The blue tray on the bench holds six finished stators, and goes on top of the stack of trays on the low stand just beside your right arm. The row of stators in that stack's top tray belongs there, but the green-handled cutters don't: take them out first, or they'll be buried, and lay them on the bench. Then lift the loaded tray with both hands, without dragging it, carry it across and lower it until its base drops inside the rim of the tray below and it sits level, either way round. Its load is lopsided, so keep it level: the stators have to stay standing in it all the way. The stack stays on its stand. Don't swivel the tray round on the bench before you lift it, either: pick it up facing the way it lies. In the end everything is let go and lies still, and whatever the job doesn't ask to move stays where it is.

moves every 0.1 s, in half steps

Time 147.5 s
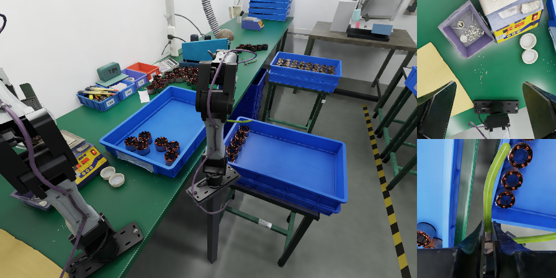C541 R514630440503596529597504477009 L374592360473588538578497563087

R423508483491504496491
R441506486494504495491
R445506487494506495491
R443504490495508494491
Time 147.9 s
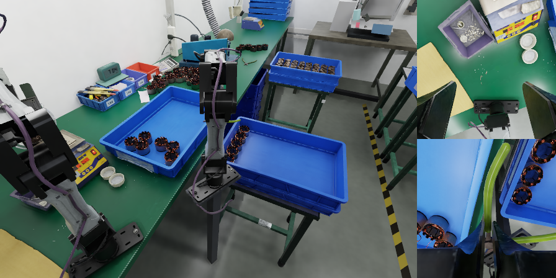C541 R502631439500596528598505482009 L374592360473588538578497563087

R428504494496504492491
R444502496496504495491
R447504501498506493491
R445510504496508492491
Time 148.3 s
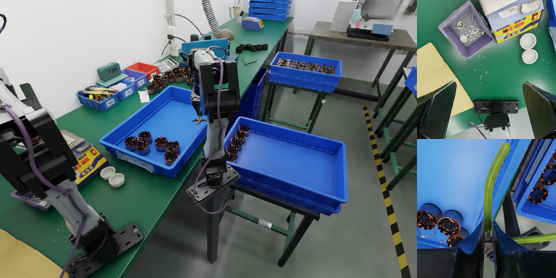C541 R490629439499596529599505486009 L374592360473588538578497563087

R428512504494504491491
R443512503493504492491
R447512501493506492491
R445512497494506491491
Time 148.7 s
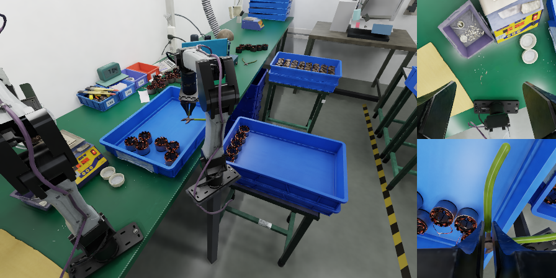C541 R478629439497596528599506491009 L374592360473588538578497563087

R429512492496502489491
R443514493496502492491
R448514486496504492491
R448514479497504490491
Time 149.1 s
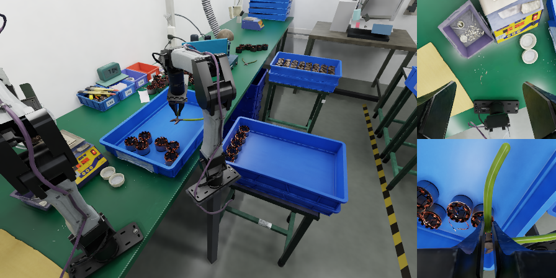C541 R466628437495596527600506495009 L374592360473588538578497563087

R433512473497500490491
R448514476497500490491
R458516469496502489491
R463516460497502488491
